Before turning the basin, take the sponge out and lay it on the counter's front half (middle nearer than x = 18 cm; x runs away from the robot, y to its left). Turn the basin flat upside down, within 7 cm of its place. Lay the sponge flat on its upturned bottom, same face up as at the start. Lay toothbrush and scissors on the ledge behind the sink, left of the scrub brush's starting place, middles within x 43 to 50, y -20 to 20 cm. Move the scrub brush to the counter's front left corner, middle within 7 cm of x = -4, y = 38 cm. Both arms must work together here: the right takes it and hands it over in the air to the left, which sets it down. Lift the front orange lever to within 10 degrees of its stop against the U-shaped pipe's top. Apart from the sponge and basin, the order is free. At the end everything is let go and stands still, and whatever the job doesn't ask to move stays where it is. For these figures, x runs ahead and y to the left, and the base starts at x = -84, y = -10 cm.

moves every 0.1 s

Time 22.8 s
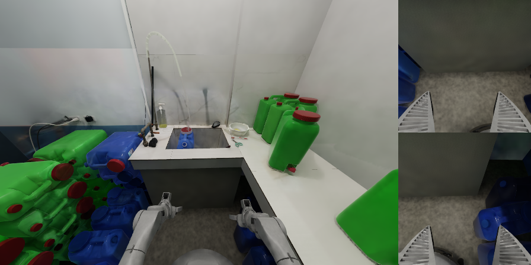C529 R568718348502588547600497501119e554608234 L454710356501585552600499501119e440608237 E500530

R500491506502501500460 L504492503502501500460 B500500498 E498502
R500483512504501500460 L507485505503502499460
R500469521507502499460 L514472509506503499460
R501458528509503498472 L519462511508505499475
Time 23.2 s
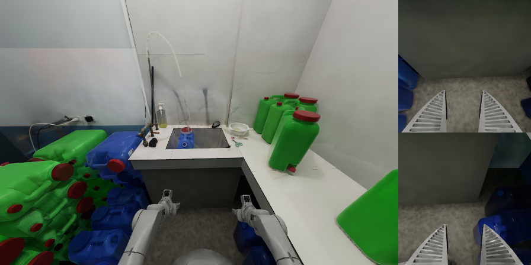C529 R568708355504584554600496499057e552608233 L458701360503582557600497498058e439608234 E500530

R501450533510504499482 L523455513509506498486
R501447535511504499500 L523451514510506498500
R503445536511504498500 L525448513510506498500
R503443536511504498500 L525448513510506498500
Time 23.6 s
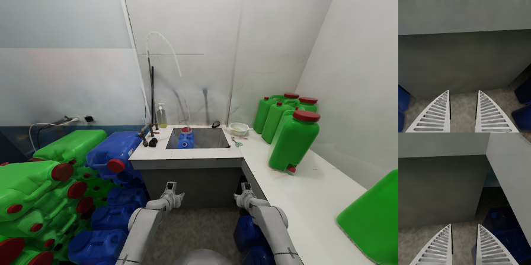C529 R569686369509575565600495493046e549607233 L468681366511572568599495489050e438607230 E500530

R504442537512503499500 L524448512510506499500
R507441536512503499500 L524447511510506499500
R512439534512504498500 L524446510510506498500
R515438533512504499500 L524446508510507498500
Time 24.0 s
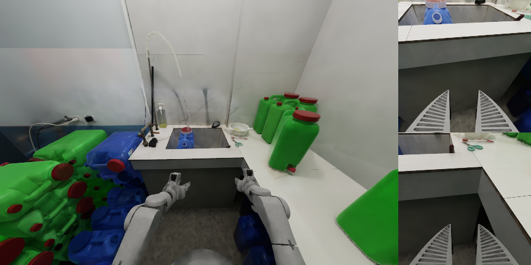C529 R572666381513565575599495488046e547607236 L477661371518563576598495481050e437607229 E500530

R518439530512504499500 L524445506510506498500
R523439527511504498500 L523445505510506499500
R528440522510504498500e510503513 L523444501510506499500
R534441519510504499500e513503514 L522444498509506498500
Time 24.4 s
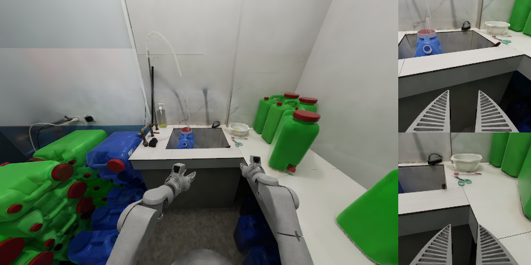C529 R582639393518551584598496481046e548607242 L488635373527549583595496471050e434606228 E500530

R534443516510503499500 L521448496508505498500
R531445515509502499500 L519451496508505499500
R525454512507502499500 L515459496507504499500
R520461511507502499500 L512467497505503499500
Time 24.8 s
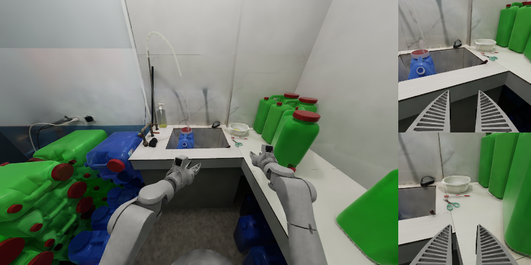C529 R593621397522541588597496477046e552608247 L494618372533540585594498465050e433606228 E500530

R513474507505501500500 L509478498503502500500
R509481505503500500500 L506484499503501500500
R503489503 L503492500
R500496501 L500496501
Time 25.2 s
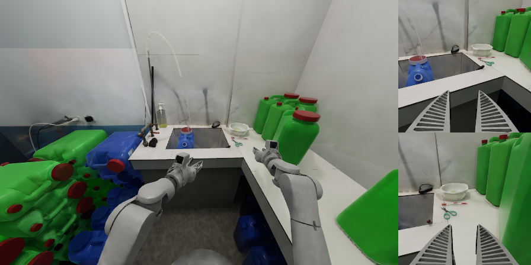C529 R597613399523537590597497476046e554608250 L497612371535537586593498463050e433606229 E500530

R499499501
hold
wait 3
B505501504
B510502508
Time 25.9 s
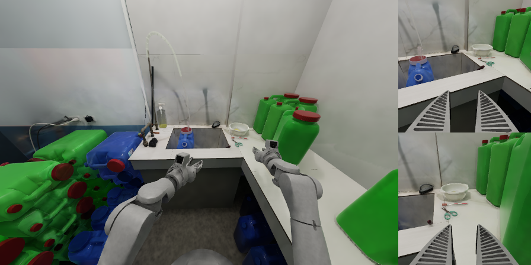C529 R597613400523537590597497476046e553608251 L497612371535537586593498463050e433606229 E500530

B514504512
B518505513
B520506514
B521507514
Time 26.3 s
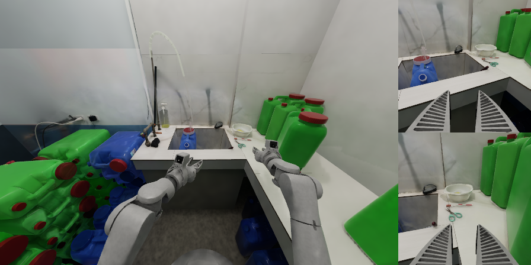C530 R596614396523537590597497476046e552610246 L495613367535537586593499463050e431607225 E500530

B521507514
B521507514
B521507514
B521506514
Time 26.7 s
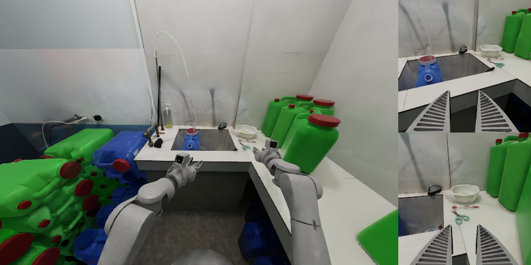C530 R595616402523537590597497477046e552612252 L494615373535537586593499463050e431609231 E500530

B521506514
B521506514
B521507514
B521507514
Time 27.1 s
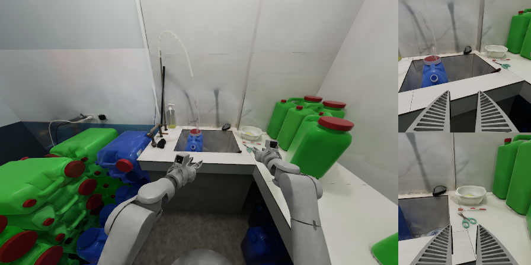C530 R596614399522537590597497478046e555610249 L496613369534537587593499464050e434607226 E500530

B521507514
B521507514
B521507514
B521507514
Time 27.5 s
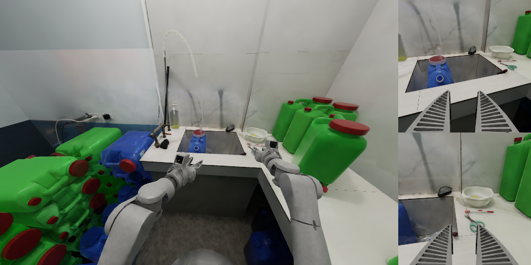C530 R595615395522537590597497477046e553610245 L495614366534537586593499464050e432608224 E500530

B521506514
B521506514
B521506515
B521507515
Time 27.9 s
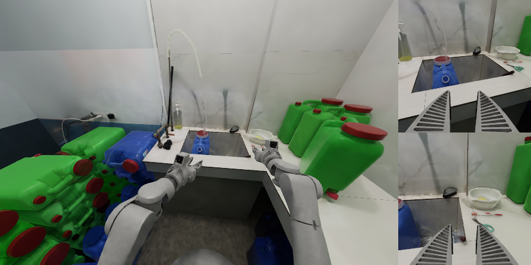C530 R597613397523537590597497477046e554609247 L496612368535537586593499463050e433606226 E500530

B521507514
B521507514
B521507514
B521506514
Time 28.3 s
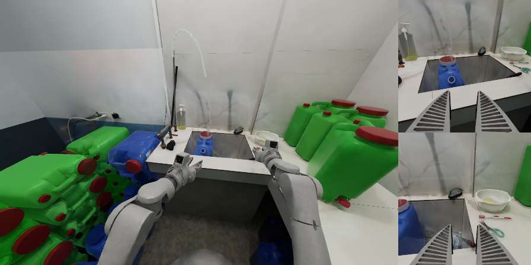C530 R599614393523537590597497476046e555610244 L499613365535537586593499463050e435607223 E500530

B521506514
B521506514
B521506514
B521507514
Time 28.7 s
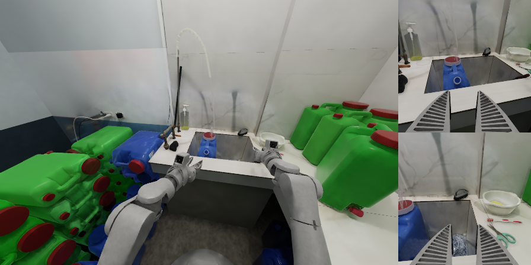C530 R598615395524537590597497475046e553611246 L497614368536537586593499462050e432608226 E500530

B521507514
B521507514
B521507514
B521506514
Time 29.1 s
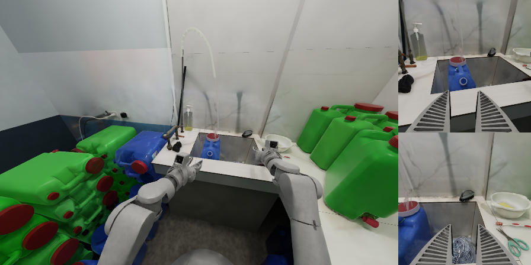C530 R597615395523537590597497476046e553610246 L497614367535537586593499463050e432608225 E500530

B521506514
B521506514
B521506515
B521506515
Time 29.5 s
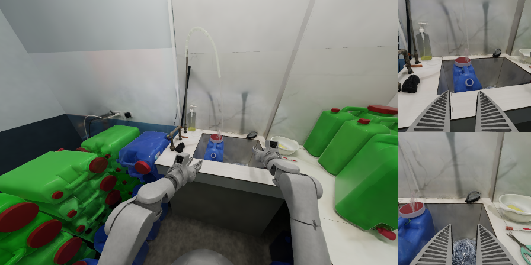C530 R596612398523537590597497476046e553607248 L496611369535537586593499463050e432605227 E500530

B521506514
B521506514
B521507514
B521507514
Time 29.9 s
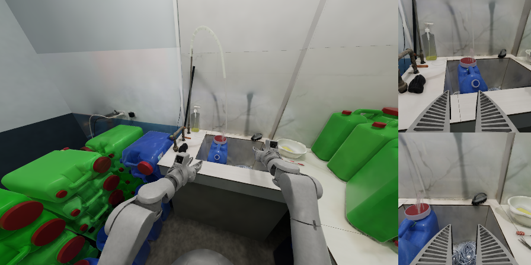C530 R596612396523537590597497476046e552608247 L495611368535537586593499463050e432605226 E500530

B521507514
B521503515
B521500515
B521497515
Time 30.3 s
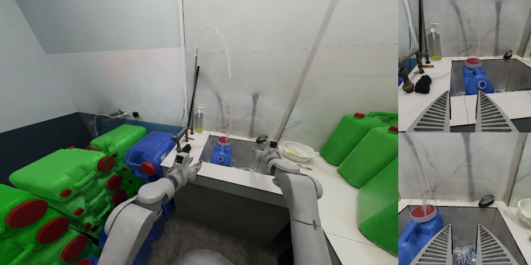C530 R598615398522537590597497477046e556610248 L498614369534537586593499464050e436608226 E500530

B520495515
B520494515
B520493515
B520493515
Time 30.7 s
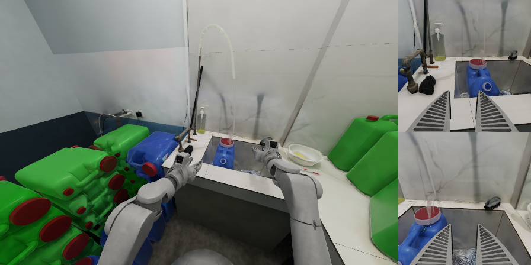C530 R597612397523537590597497476046e554608248 L497611369535537586593499463050e433606227 E500530

B520492515
B520492515
B520492516
B520492516
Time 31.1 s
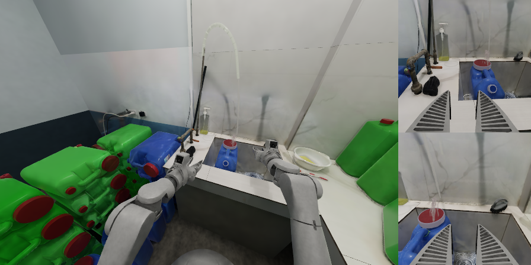C529 R601610395524537590597497476046e556606246 L500609367535537586593499462050e435603226 E500530

B520492515
B520492515
B520492515
B520492515
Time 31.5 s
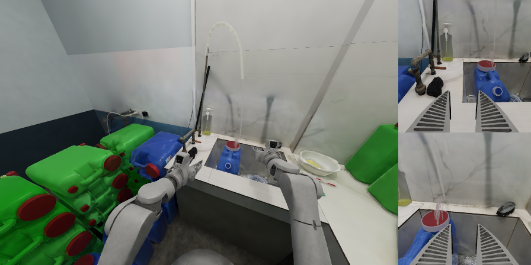C530 R596616395523537590597497476046e552612245 L496615366535537586593499463050e431609225 E500530

B520492516
B519492515
B519492515
B520492515
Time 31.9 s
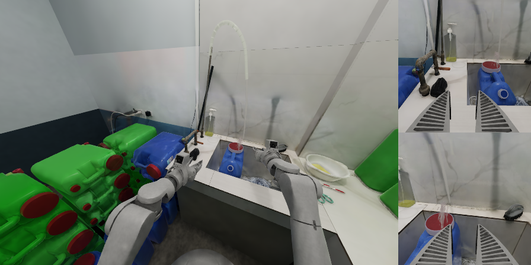C530 R595614402523537590597497476046e551609252 L494613373535537586593499463050e430607232 E500530

B520492516
B520492516
B520492516
B520493515
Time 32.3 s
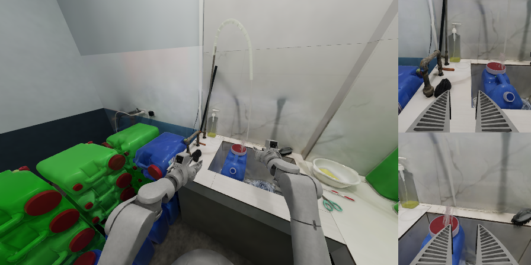C530 R595615397523537590597497476046e551611247 L495614368535537586593499463050e430608227 E500530

B520493515
B520493515
B520493515
B520493515
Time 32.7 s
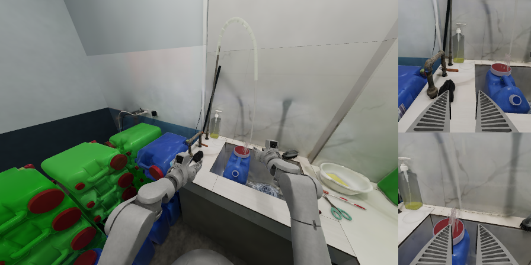C530 R596615395523537590597497476046e553610246 L496614367535537586593499463050e432608225 E500530

B521493515
B521493515
B521493515
B521493515
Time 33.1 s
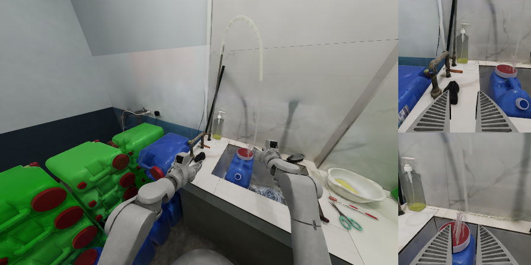C531 R599616396523537590597497476046e555611246 L498615367535537586593499463050e434609225 E500530

B520493516
B520493516
B520493516
B520492515
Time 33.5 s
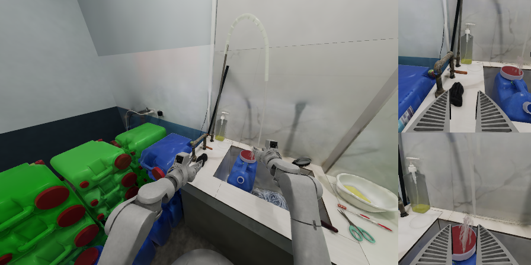C530 R596616395523537590597497476046e553611246 L496615367535537586593499463050e432609225 E500530

B520492515
B520492515
B520493515
B521493516
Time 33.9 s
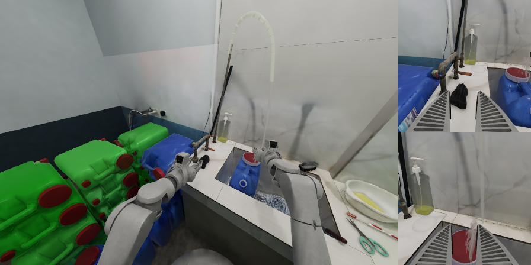C529 R592615396521537590598497478046e552611245 L493614365533537587594499465050e431608222 E500530

B521493516
B516494511
B511496506
B507498503
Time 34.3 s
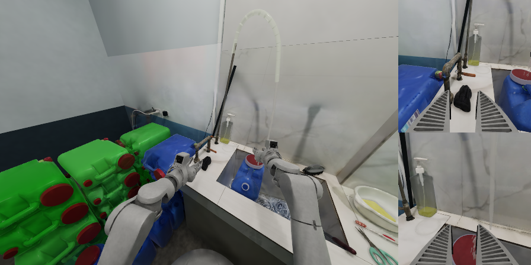C530 R594616393523537590597497476046e550612244 L494615365535537586593499463050e429609223 E500530

hold
hold
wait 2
R510500497498498498500
R519501495495496495500
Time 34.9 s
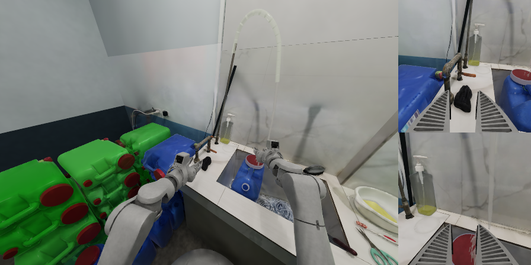C530 R595617392523538590597496477046e551612244 L494615365535537586593499463050e429609223 E500530

R536500493491493490500
R548500491488490487500
R559500489486488484500
R562502487485487483500
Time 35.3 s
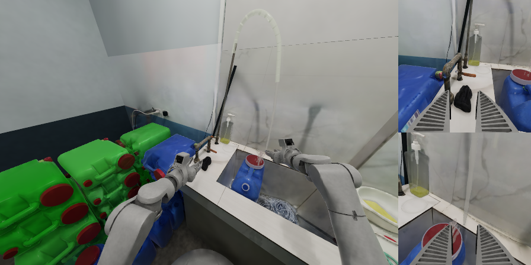C530 R615618388517551585597476496046e582608247 L494615365535537586593499463050e429609223 E500530

R566502486484487481500
R567504485483487481500
R568502486483487481500
R568503486484487481500
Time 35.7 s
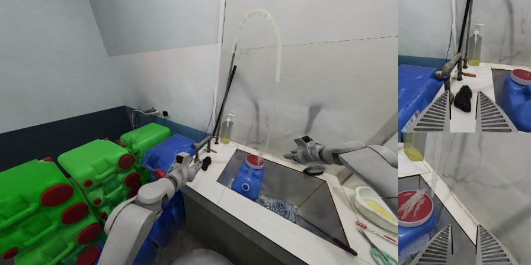C530 R641620383516566574587455522046e612589246 L494615365535537586593499463050e429609223 E500530

R567502485484486482500
R568503484483486481500
R569502485483487481500
R567504485483487482500
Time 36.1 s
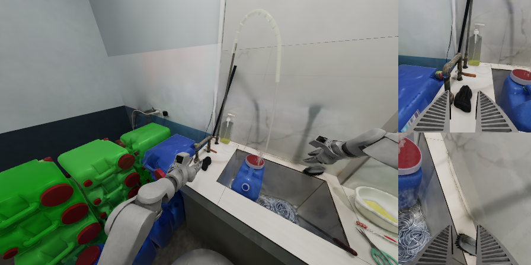C530 R667623376520578559567445550046e625570247 L494615365535537586593499463050e429609223 E500530

R562502489486488483500
R556499493488489485500e503485521
R547500497491491488500e497499525
R538498505495492491500
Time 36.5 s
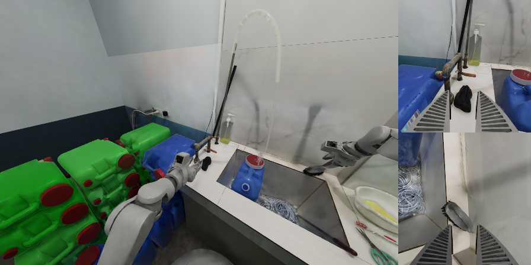C530 R688628371528583548548445569046e626564254 L494615365535537586593499463050e429609223 E500530

R526510509497495495500
R518516514499498497500
R508514515e487515526
R502510513e489512520
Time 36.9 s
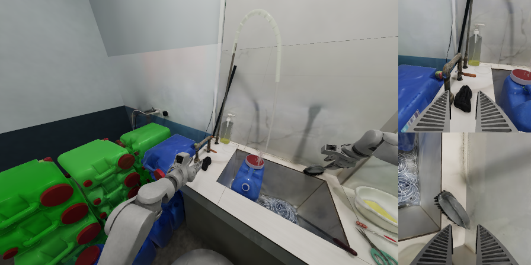C530 R696634375530583546543445571046e623568263 L494615365535537586593499463050e429609223 E500530

R498508506
R498503502
hold
hold
R502508505500496500511
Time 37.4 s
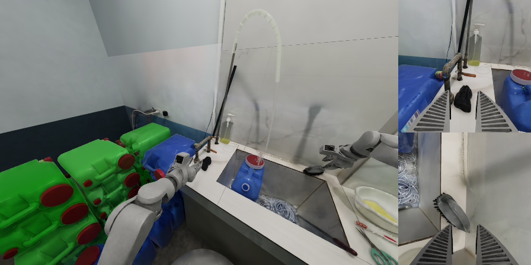C530 R695636376529583547543445572048e621569267 L494615365535537586593499463050e429609223 E500530

R504515510500494500511
R505519516500495500506
R506520520501496500500
R502513519502498501500
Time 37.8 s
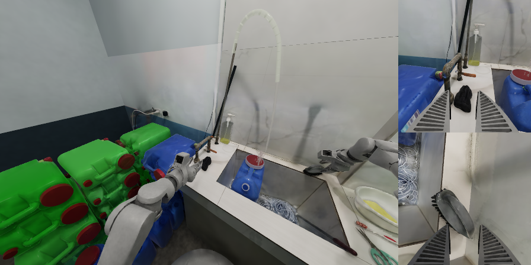C530 R699644378527584547538446575055e616569278 L494615365535537586593499463050e429609223 E500530

R498506517502499502500
R498502511
R495496509
R498499504
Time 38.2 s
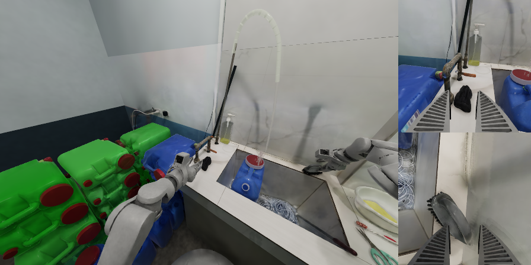C530 R698646383526583549538445574055e610563290 L494615365535537586593499463050e429609223 E500530

hold
hold
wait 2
R500500500500500500460
R500500500500500500460
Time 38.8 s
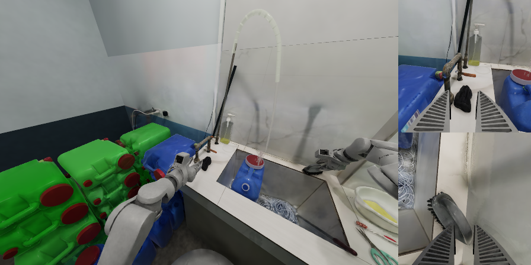C530 R698646383526583549538445574026e610563290 L494615365535537586593499463050e429609223 E500530

R500500500500500500466
R499501498499500500485
R500502498499500500487
R500502498499500500487
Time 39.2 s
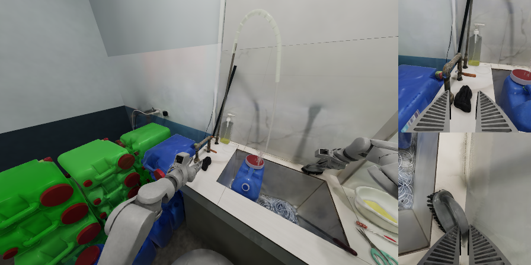C530 R698645383526583549538444574014e610563290 L494615365535537586593499463050e429609223 E500530

R499495496499500500488
R497487494
R497479493
R498479486
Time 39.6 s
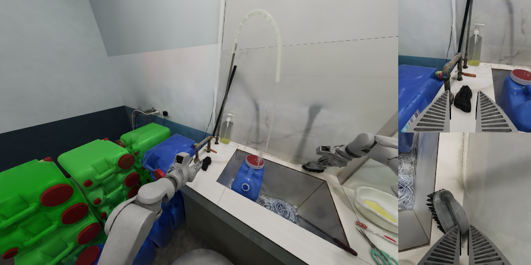C530 R696639382526583549537445574013e616567280 L494615365535537586593499463050e429609223 E500530

R500485488
R500488493
R499493498
R500497500
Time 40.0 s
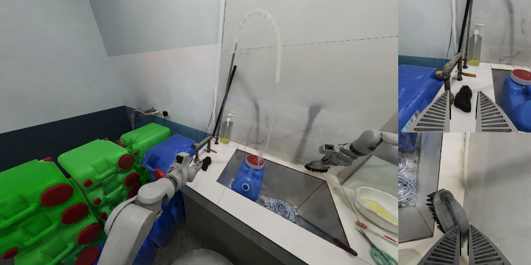C530 R696635380526584548537445575013e619567274 L494615365535537586593499463050e429609223 E500530

hold
hold
hold
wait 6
R488498500501499500490 L505500498500502500500
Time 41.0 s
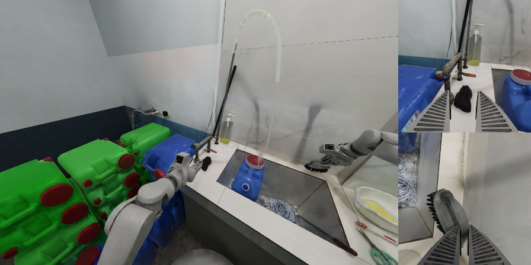C530 R695634380526583549538444574013e619568272 L494615365536537586593499462050e429609223 E500530

R477497500501497500490 L509500497501504500500
R458501496500494499490 L516500495503507499500
R443499496500493499490 L521502493504509498500
R434503493499491498490 L527505490505512498500
